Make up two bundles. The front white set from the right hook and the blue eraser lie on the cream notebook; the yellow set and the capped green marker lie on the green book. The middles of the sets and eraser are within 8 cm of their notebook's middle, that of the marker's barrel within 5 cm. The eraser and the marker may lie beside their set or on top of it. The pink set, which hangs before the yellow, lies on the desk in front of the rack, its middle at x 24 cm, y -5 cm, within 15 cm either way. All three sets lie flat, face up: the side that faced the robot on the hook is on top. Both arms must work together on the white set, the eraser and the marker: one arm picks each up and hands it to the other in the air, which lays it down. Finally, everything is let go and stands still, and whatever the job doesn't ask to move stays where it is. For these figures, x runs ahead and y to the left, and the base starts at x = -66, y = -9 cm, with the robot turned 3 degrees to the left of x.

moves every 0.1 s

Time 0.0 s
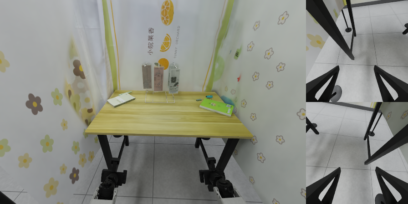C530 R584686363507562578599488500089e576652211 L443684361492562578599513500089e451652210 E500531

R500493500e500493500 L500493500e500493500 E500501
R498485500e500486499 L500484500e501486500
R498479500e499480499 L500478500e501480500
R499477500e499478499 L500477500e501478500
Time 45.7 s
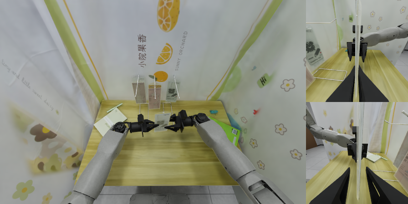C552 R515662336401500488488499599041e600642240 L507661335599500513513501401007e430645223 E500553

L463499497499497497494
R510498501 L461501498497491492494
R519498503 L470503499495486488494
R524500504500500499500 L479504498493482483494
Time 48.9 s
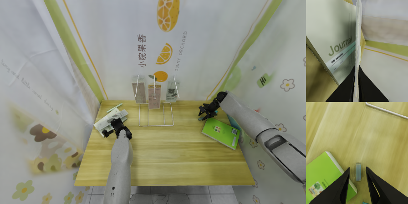C552 R587697367457589484465500594041e617616273 L429694361447542573475409534007e470650215 E500553

R501497502 L493499498
R502498501 L496497499
R502498501 L500498499
R502498501
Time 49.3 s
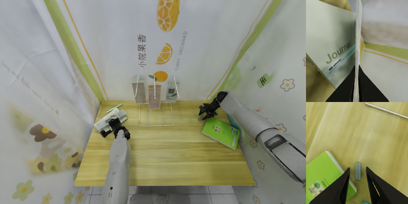C552 R588697367457589484466500594041e617616273 L427694361446542573475409534007e469650215 E500553

R502498501
R501498500
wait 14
R499498501
hold
hold
hold
R501500500
R501501500
R501503500
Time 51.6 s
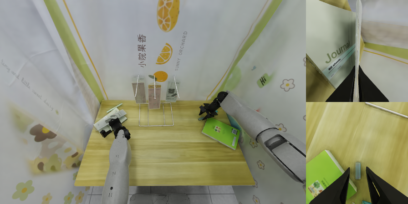C552 R588698367457589484466500594041e617616273 L427694361446541573475409533007e469650215 E500553

R502505500
R502504501
R500504501
R499505501
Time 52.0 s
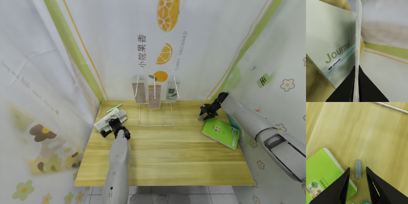C552 R590699368456589485467499594041e616616274 L427694361446541573475409533007e469650215 E500553

R499505501
R500506500
R500506500499499500500
R499505500
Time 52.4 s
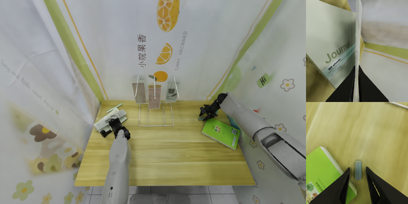C552 R590702368456588484466500594041e614616275 L427694361446541573475409533007e469650215 E500553

R498505500
R498506500
R500506499
R500506499
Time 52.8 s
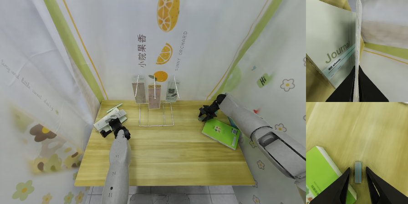C552 R590704368456588484466500594041e612616276 L427694361446541573475409533007e469650215 E500553

R500506500
R500500500
R500500500
R501502497
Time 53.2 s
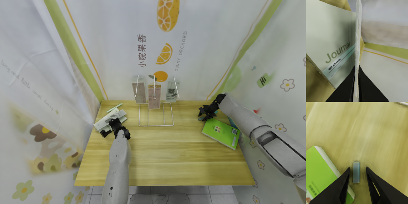C552 R589704369456588484465499594041e612616277 L427694361446541573475409533007e469650215 E500553

R500502498
R500501498
R500501498499500500460 L500498500500500500532
R501501497499500500460 L500499500500500500532
